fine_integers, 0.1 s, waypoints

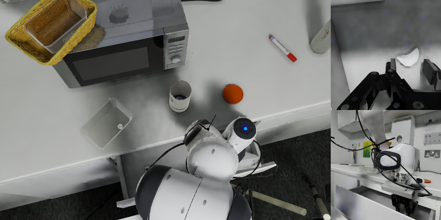R 317 -290 -149, 0 0 -100, 7 100 0, 46. Camera 140 -8 1050, 31 -7 -95, -22 -97 0
31731,-29028,-14903,1076,31395,-52,4649

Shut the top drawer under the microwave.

31657,-29065,-8001,876,31423,15,4711
